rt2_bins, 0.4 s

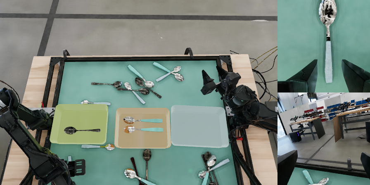R 188 -319 196, 90 43 1, 42 -87 -26, 80. L -218 312 66, -2 7 -100, -10 99 8, 31. Camera -290 -16 1016, 42 2 -91, 0 -100 -2

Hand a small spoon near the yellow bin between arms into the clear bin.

0 128 128 128 128 128 128 0 128 130 119 132 129 128 154
